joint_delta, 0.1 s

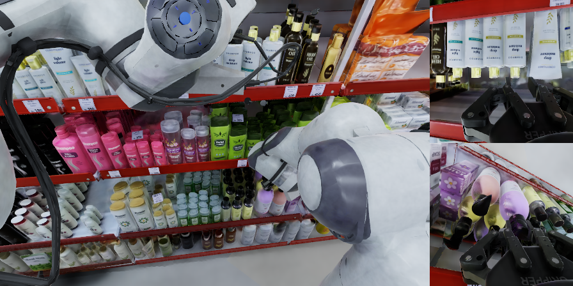R joints 34 3 -39 -149 42 164 -70, 488 -338 226, 29 12 -95, -42 91 -1, 30. L joints -8 -22 -28 -110 39 150 -55, 500 -103 818, 93 -18 -33, 19 98 0, 38. Camera -47 -44 982, 74 -9 -67, -12 -99 0

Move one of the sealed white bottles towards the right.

R499544519515585509437470 L494499504511478483525501
